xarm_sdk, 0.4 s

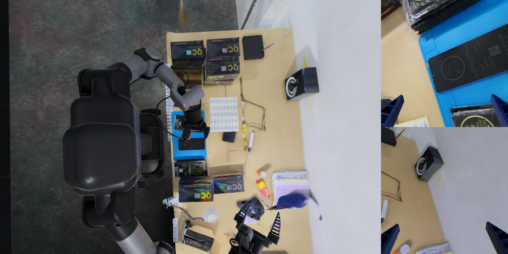R 530 -289 436, 60 73 -33, 71 -31 63, 96. L 314 19 98, 8 -57 -82, -88 34 -32, 97. Camera 280 -13 1174, 0 7 -100, 100 -8 0
right.set_servo_cartesian([530.5, -289.2, 436.4, 117.4, -44.8, 120.2])
right.set_gripper_position(797)
left.set_servo_cartesian([314.2, 19.5, 98.3, -158.4, -28.6, -121.7])
left.set_gripper_position(804)

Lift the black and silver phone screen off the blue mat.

right.set_servo_cartesian([496.2, -201.0, 458.2, 112.3, -29.7, 132.8])
left.set_servo_cartesian([291.8, -16.0, 70.5, -166.4, -19.3, -149.3])
left.set_gripper_position(801)
